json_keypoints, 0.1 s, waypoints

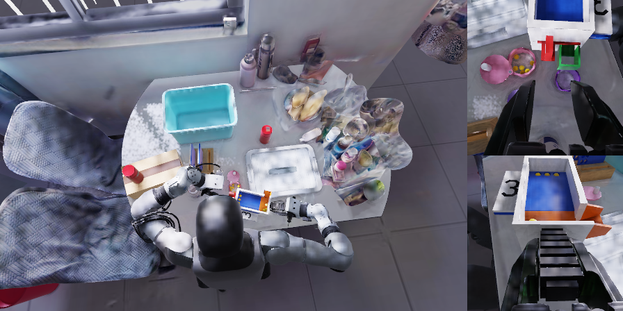R 144 -183 95, 27 87 -42, 95 -30 0, 22. L 216 23 127, -19 -58 -79, -96 29 2, 34. Camera -21 -20 1068, 37 -2 -93, -8 -100 -1
{"right": {"points": [111.0, -286.5, 145.0, 123.6, -176.3, 94.8, 163.7, -188.8, 94.9]}, "left": {"points": [238.7, 92.2, 222.0, 190.2, 30.8, 127.2, 241.5, 15.3, 126.1]}}

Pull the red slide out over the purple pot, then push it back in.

{"right": {"points": [108.7, -286.7, 141.3, 132.2, -179.2, 92.5, 151.3, -185.2, 92.5]}, "left": {"points": [237.8, 92.5, 221.0, 189.6, 30.7, 126.3, 241.5, 15.2, 125.4]}}
